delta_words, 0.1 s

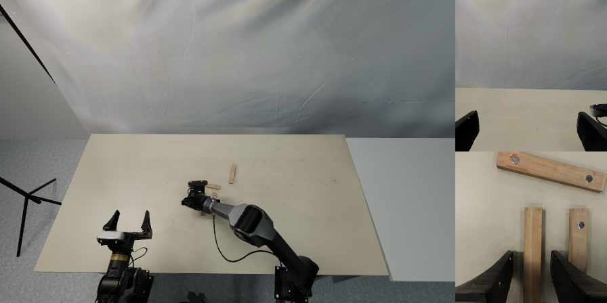R -121 1030 414, 3 95 31, 100 -4 0, 40. L -341 808 284, 3 2 100, 100 -1 -3, 100. Camera 1043, -1 83 56, 100 1 0

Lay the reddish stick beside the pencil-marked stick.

R left 1 up 14 near 1 ccw 1 open 1
